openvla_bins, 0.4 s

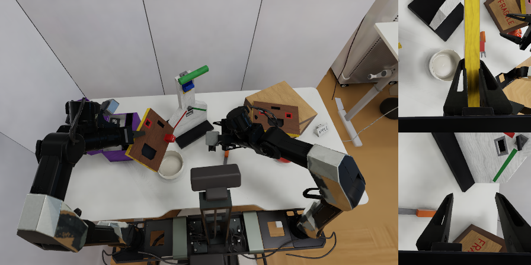R 62 -4 763, -52 -13 85, -4 -98 -17, 56. L -184 3 654, 59 -11 80, 80 -5 -60, 16. Camera 829, -2 -52 -86

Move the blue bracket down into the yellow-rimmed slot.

106 95 104 114 76 210 147 128 128 130 126 129 128 0
